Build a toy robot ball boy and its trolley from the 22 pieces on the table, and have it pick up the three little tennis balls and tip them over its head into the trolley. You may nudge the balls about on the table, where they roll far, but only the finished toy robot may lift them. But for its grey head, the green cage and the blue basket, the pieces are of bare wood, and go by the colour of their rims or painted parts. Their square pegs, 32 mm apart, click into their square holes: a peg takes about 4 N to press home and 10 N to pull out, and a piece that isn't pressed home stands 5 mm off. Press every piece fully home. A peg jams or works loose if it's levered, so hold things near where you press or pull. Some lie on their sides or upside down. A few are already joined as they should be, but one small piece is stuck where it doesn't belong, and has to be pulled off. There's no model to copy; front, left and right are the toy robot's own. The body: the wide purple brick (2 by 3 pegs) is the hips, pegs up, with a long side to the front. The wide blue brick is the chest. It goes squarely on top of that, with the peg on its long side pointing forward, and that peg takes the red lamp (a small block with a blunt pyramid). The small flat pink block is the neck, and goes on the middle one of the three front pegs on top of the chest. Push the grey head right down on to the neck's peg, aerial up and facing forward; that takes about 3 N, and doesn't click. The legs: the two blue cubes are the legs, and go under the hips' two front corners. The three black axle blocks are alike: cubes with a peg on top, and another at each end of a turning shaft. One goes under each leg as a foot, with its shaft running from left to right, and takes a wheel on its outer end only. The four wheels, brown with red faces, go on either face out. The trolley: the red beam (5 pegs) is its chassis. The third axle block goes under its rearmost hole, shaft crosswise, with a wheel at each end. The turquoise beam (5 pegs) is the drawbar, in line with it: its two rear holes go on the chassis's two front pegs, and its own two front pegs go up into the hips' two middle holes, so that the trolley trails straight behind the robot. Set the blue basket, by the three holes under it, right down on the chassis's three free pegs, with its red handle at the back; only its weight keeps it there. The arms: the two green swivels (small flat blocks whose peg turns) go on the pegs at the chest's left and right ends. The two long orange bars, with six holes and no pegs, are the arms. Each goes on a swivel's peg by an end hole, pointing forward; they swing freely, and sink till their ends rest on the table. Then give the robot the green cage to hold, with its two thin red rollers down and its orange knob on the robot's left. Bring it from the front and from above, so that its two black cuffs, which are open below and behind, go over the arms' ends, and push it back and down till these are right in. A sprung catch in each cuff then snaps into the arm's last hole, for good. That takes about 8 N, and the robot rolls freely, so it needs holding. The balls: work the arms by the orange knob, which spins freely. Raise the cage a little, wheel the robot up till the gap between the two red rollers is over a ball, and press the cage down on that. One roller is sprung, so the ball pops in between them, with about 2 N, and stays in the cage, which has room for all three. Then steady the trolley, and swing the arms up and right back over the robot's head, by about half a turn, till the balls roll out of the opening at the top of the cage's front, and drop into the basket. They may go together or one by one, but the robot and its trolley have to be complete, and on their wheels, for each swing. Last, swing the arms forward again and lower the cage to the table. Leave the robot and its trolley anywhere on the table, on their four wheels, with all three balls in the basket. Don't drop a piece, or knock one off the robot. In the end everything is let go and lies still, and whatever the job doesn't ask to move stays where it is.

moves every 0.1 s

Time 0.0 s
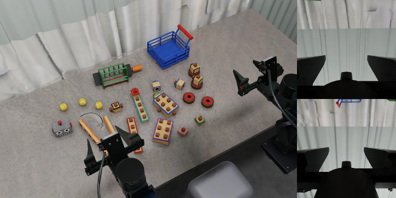C554 R576685419451510586413495451084 L467681356451510587413496451084

L501490505496501496473
L503479511492503492474
L503473517491504491485
L502477520489504491500
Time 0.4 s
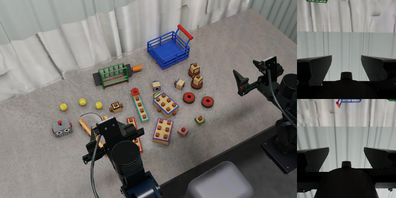C554 R576685419451510586413495451084 L468673360456523587411500455058

L500482525488503491500
L499484528488503491500
L498488532488503491500
L498490534489503492500
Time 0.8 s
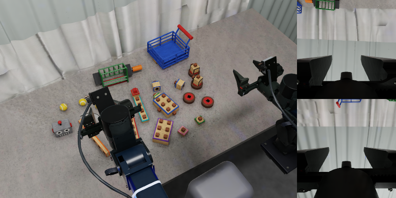C554 R576685419451510586413495451084 L468666372464541584409504459058

L499496522493501495500
L498499522493501496500
L498499530491502495500
L498499527492502496500
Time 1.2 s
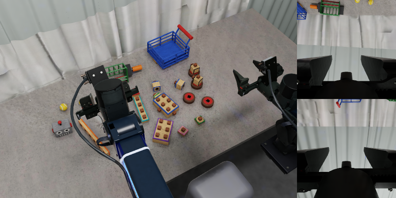C554 R576685419451510586413495451084 L467665382469552580408506461058

L500503527492501496500
L500505532491502495500
L500506530492501496500
L501509529492501496500
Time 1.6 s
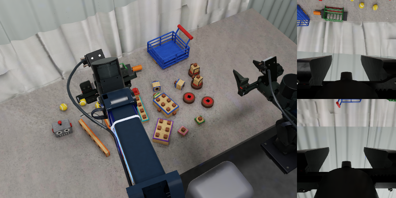C554 R576685419451510586413495451084 L467666393474562574408507462058

L502512532492502496500
L501513531492502496500
L503517530491502496500
L505518532491502496500
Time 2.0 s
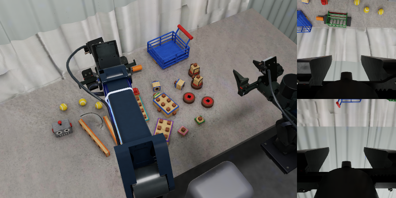C554 R576685419451510586413495451084 L467671405479570568407508464058

L506520531491502497500
L506523528492501497500
L506525528492501498500
L506526527491501498500
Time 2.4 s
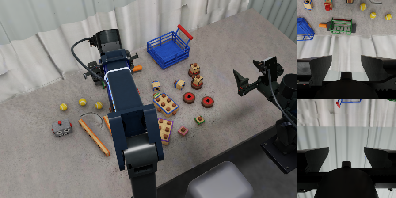C554 R576685419451510586413495451084 L469679416484578561407508465058

L507528526491501498500
L507530524491501498500
L507530523492501498500
L508532521492501498500
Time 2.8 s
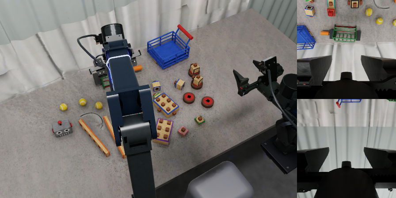C554 R576685419451510586413495451084 L471689426488584553406508466058

L510533520492501498500
L510535518491501498500
L511536516491501499500
L511537514491501499500
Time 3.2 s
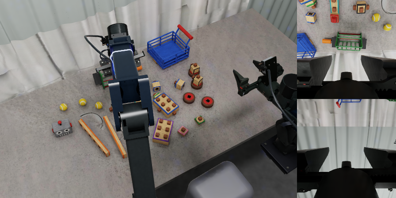C554 R576685419451510586413495451084 L475700433491589545406507467058

L511537513492502499500
L511538511492501499500
L512539511492501499500
L513539509491501500500
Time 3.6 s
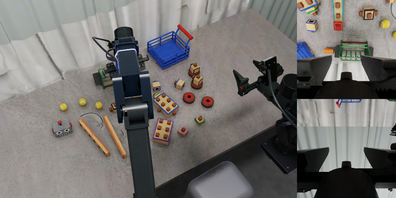C554 R576685419451510586413495451084 L479713438493593537405506468058

L513541506491501500500
L512541504491501500500
L511538503492501500500
L510536501493501500500
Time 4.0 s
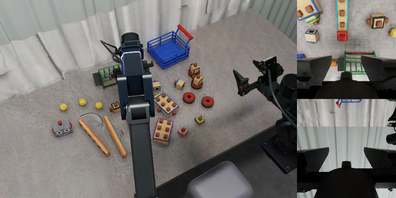C554 R576685419451510586413495451084 L483726441495595529405504469058

L508533500494501500500
L507530499495501500500
L505524499495501500500
L504520500497500501500
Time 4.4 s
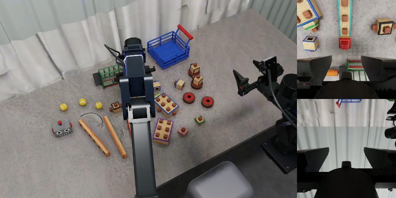C554 R576685419451510586413495451084 L485733442496597525405504470058

L504518499
L503518500
L502517500498501500500
L501516500
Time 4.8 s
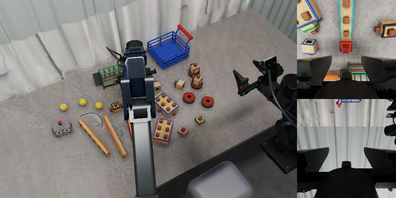C554 R576685419451510586413495451084 L486737442496597525405503470058

L502515500
L502515499498500500500
L502514499
L502511499
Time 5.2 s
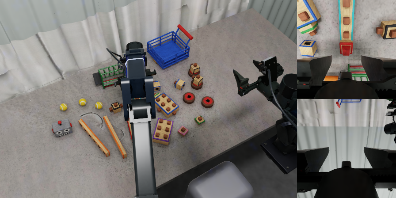C554 R576685419451510586413495451084 L486740443496597524405503470058

L502509499
L502508499
L502508498
L502509497
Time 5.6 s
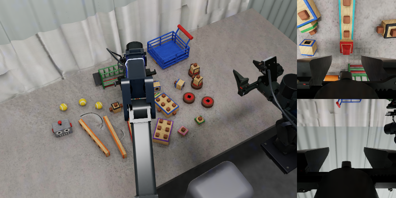C554 R576685419451510586413495451084 L486740443496597524405503470058

L502509497
L502506497
L501503499
hold
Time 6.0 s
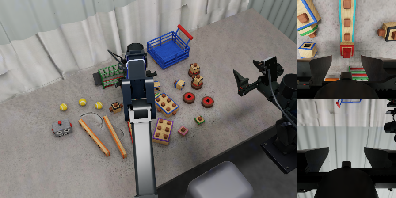C554 R576685419451510586413495451084 L486741442496597523405503470058

hold
hold
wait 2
L499507500499501501500
L498513501
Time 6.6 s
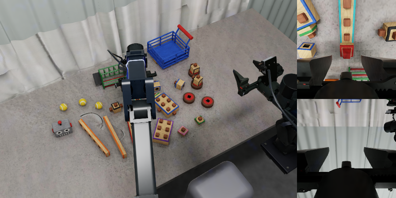C554 R576685419451510586413495451084 L486743443495597523405502470058

L498513500
L499510501
L498506504
L498506505
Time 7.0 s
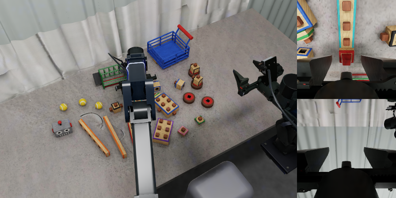C554 R576685419451510586413495451084 L486747443495598522404502470058

L498507504
L498504502
L497504502
L497505503
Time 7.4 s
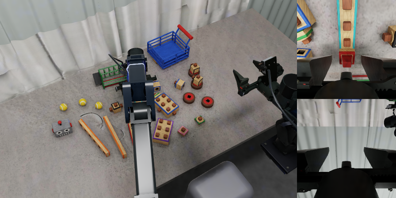C554 R576685419451510586413495451084 L486749443495597522404502471058

L497506503
L498503502
L498500501
L498499501500501500460
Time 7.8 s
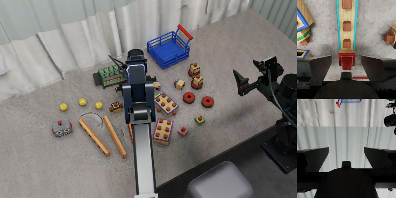C554 R576685419451510586413495451084 L486751444495597522404502471051

L498499501500501500460
L498500500500500500460
L498501499500500500470
L499500499500500500470
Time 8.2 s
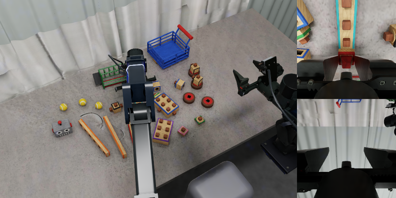C554 R576685419451510586413495451084 L486750444495597522404502471031

L499500500500500500470
hold
hold
hold
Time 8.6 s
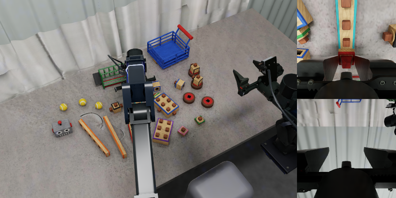C554 R576685419451510586413495451084 L485750444495597522404502471031

hold
hold
R491498497500494496473 L502487500500501499490
R483496495500488492473 L503475500
R477493493500484491486 L506465502502505496490
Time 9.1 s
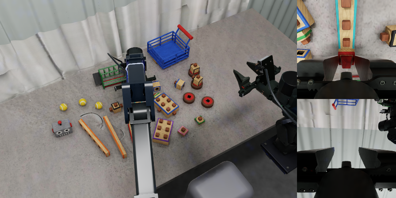C554 R573685418444514581418500443058 L486747443496598521404502472031

R477493493500484492500 L508460505505507494490
R477494493501484493500 L511464505507511492490
R477494492501484493500 L513468504508514491490
R477493492501483493500 L515469505510516490490
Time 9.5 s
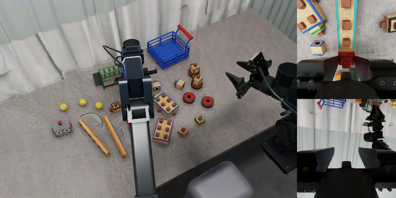C554 R565683415430521569431507428058 L489734443508596527402512486030

R477494493501483493500 L515467505512516490490
R477496493501483494500 L516465504513516490490
R478495493501483495500 L516465503513517490490
R478494493501482496500 L516464501514517491490
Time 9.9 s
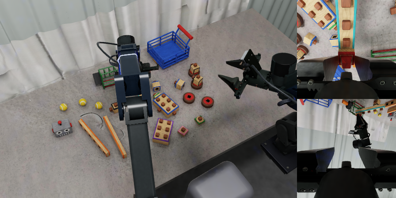C554 R558682413419528552448511415058 L493724442526590536403525508031

R478495493501481497500 L516464498514517492490
R478496493502482498500 L516463497515516492490
R479496493502482498500 L517463496516516492490
R479496494502481499500 L516464494516516493490
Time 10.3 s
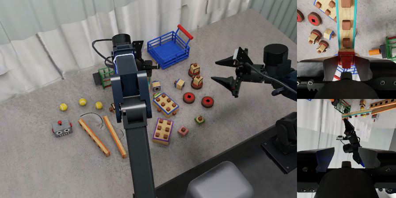C554 R550682411411531533469513406058 L498713439541581543409530530031

R479497494501481500500 L516464493516516493490
R481497494501481501500 L515467491517516494490
R482497494502482501500 L515470490518516494490
R482498495502482502500 L515473488518516494490
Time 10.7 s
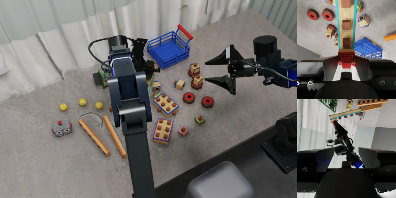C554 R544681410406531512491513401058 L502704434554569548419528551031

R483500495501481503500 L515474487518516494490
R484500495501481504500 L515475484519515495490
R485500495501481505500 L514475483519515495490
R486501496500482506500 L514474481520515495490
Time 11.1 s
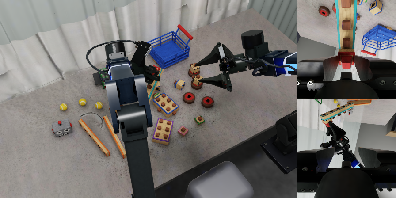C554 R538682409404527491513513402058 L505699427566557550431521569031

R487502496500483507500 L513475479520514495490
R489503497500483508500 L514475477520514496490
R490503497500483509500 L514475477521514496490
R491504497499485509500 L513476474521514496490
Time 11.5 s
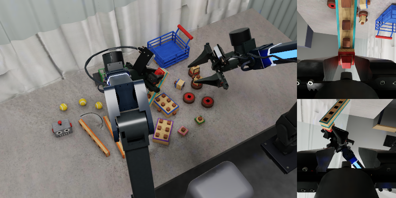C554 R534684409406518471531514406058 L509693418576543549443506582031

R492504497499486509500 L512477472521513496490
R492503497498490507500 L512479473519512496490
R493503496498493504500 L511481477517511497490
R494502496498495503500 L508483481514509497490
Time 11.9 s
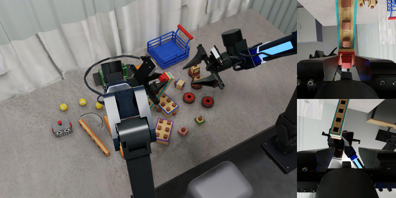C554 R530686409408510461540517410058 L512689409583531547453491588031

R497502497497497501500 L506487487510506498490
R497501497497498500500 L505488489508505498490
R497502496497499500500 L505489488507505498490
R496502496 L505489488507505498490
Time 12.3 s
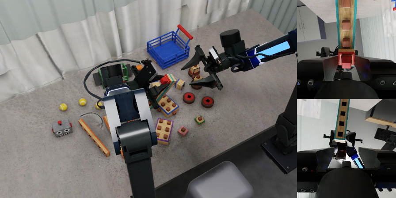C554 R529686408409509460541517411058 L513688406585527545457485589031

R497503498 L505490489507504498490
R497503499 L505490490507504498490
R497504498 L504490490506504498490
R496504498 L504490490506504498490
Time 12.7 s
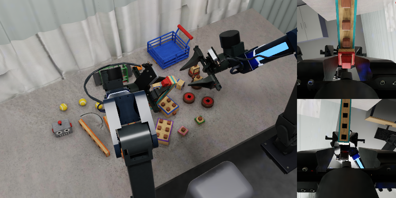C554 R528686408409509459541517411058 L514687403586524545460480589031

R498504499 L504491492505504498490
R499503499 L503492495503503498490
R500503499 L503493496502502498490
R500503500 L502493496502502498490
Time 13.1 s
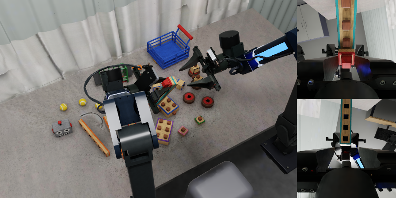C554 R527686407409509460541517411058 L514687402587523544461477589031

R500503500 L502493497502502498490
R500503500 L503493497502502498490
R500502499 L502495498
L501497498
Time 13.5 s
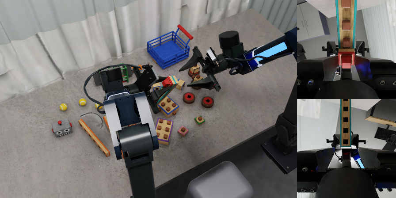C554 R527686407409509459541516410058 L515685402588521543462476589031

L501499499
hold
hold
hold
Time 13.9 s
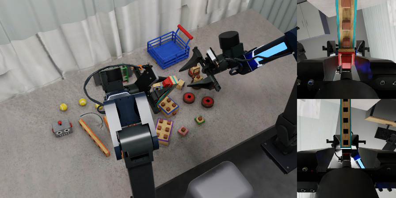C554 R527686407409509459542515410058 L515685401588521543462476589031

hold
R494501498
R489502495
R490500496
R491499498
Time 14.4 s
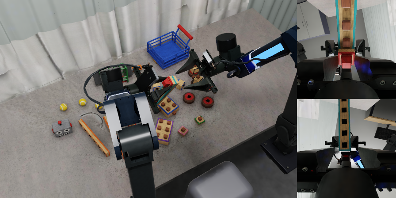C554 R524687405409509459542515410058 L515685401588520543462476589031

R491499498
R492500498
R493499499
R493499499
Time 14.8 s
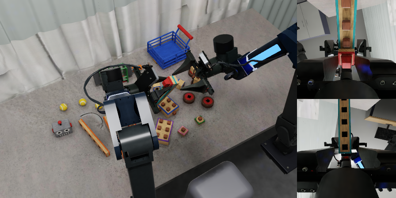C554 R521688404409509459542514410058 L515685401588520543462476589031

R492499499
R493498499502500501500
R497498500
R499498501
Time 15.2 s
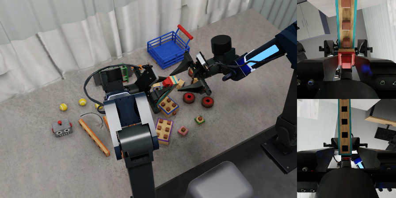C554 R520688403409509459542515411058 L515685401588520543462476589031

R500498502501500501460
R500499502501500501460
R500499501501500501460
R500499499500499500470
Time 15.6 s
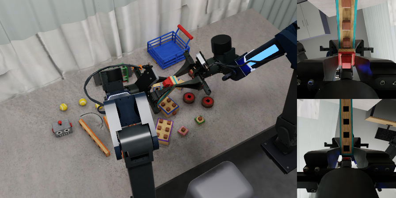C554 R519687404409509459542515410031 L515685401588520543462476589031

R500499499500499500470
R500499499500499500470
hold
hold
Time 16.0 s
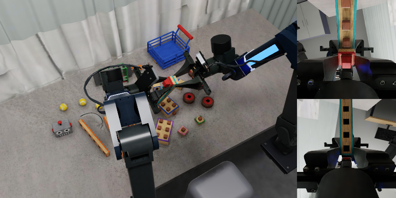C554 R519687404409509459542515410031 L515685401588520543462476589031

hold
hold
R501502502499501499490 L498498500
R503504504499502498490 L497497500
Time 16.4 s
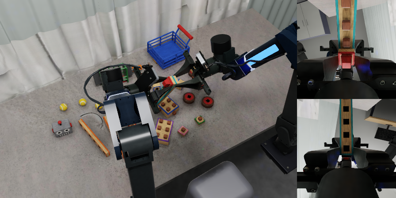C554 R519687404409509459542515411031 L515685401588520543462477590031

R503506505498503498490 L496496500
R503507507498504497490 L495495500502500499490
R503508508498505497490 L495495500
R503510509497506496490 L495494500
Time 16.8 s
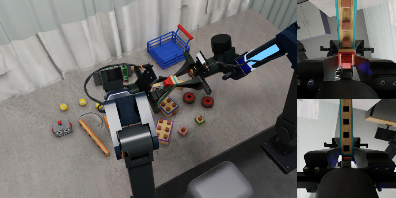C554 R520687404409509459542515411031 L515685401588521542463477590031

R504512510497506496490 L494493499
R504512511496507495490 L493492499503500499490
R504512512496507495490 L493491500504500499490
R504513513496507495490 L492490500504499499490
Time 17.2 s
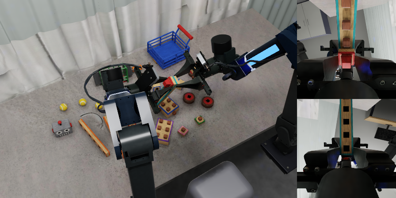C554 R520687404409509459542515411031 L515685401588521542463477590031

R505514514496508494490 L491489500504499498490
R505515514496508494490 L491489499504500498490
R505515514496508494490 L491489499504500499490
R505515514496508494490 L491489499504500499490
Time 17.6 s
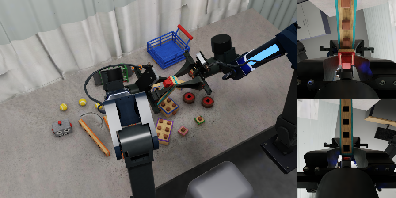C554 R520688404409509459542514411031 L515685401588521542462478590031

R505514514496508494490 L491489500504500498490
R504514514496509495490 L491489500504500498490
R505514514496509495490 L491489500504500499490
R504513513496508495490 L492489499504500499490
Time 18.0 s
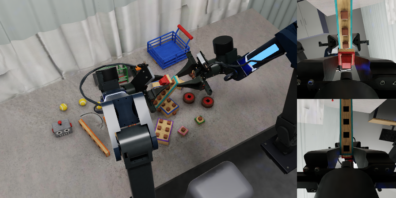C554 R521691407407512464537510407031 L512682401588519544461475589031

R500504503499502498490 L501495498
R499501502
hold
hold
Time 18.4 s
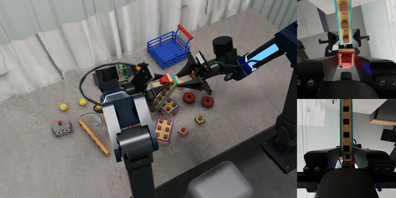C554 R521692407407513466536508407031 L512682401588518544462474589031

hold
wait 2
R501499505500502499490 L494503504498499501490
R502499510500505498490 L487504507497497503490
R504500514499507497490 L483511517495495506490
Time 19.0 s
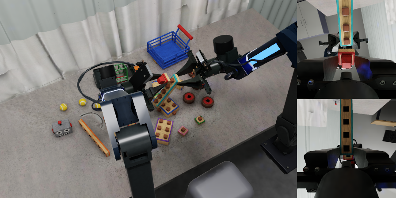C554 R521691410406514469532508406031 L510683403587521544460476589031

R504500514499507496490 L484517526494495509490
R503500508499504497490 L490514518496497507490
R503501506499504498490 L492516517495497507490
R503501507499504498490 L491520523494497509490
